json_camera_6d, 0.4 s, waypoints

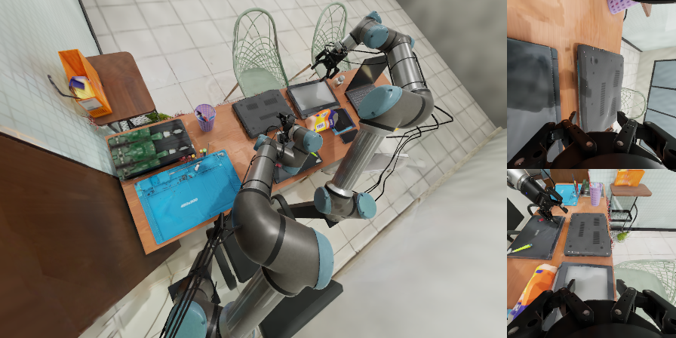R 359 -540 933, -62 45 65, -48 -87 14, 87. L 140 -243 878, -30 -46 84, -20 -83 -53, 87. Camera 822, 22 -27 -94
{"right": {"position": [0.359, -0.540, 0.933], "rotation": [-0.624, 0.225, -0.748, -0.481, -0.865, 0.142], "gripper": 0.087}, "left": {"position": [0.140, -0.243, 0.878], "rotation": [-0.934, 0.322, -0.152, -0.199, -0.827, -0.526], "gripper": 0.087}}

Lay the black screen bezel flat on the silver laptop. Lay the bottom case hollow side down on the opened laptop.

{"right": {"position": [0.360, -0.540, 0.933], "rotation": [-0.624, 0.225, -0.748, -0.481, -0.865, 0.142], "gripper": 0.088}, "left": {"position": [0.146, -0.233, 0.860], "rotation": [-0.934, 0.325, -0.148, -0.204, -0.827, -0.524], "gripper": 0.087}}
